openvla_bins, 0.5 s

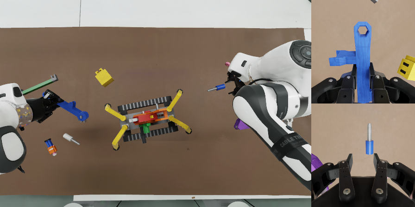R 314 -69 672, -1 11 99, -24 -96 11, 46. L -394 -3 648, 10 -19 98, 52 -83 -21, 21. Camera 748, 0 -11 -99

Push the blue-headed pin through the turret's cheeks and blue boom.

128 128 129 128 128 127 134 158 133 109 162 113 189 0
